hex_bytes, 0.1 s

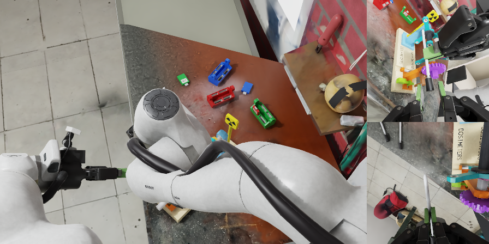R -97 995 500, -16 97 18, 75 24 -62, 5. L -151 1000 449, 90 39 19, 43 -81 -40, 30. Camera 1208, 0 86 51, 100 0 0

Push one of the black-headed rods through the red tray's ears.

800800800800800800FFF800800800800800800AA2
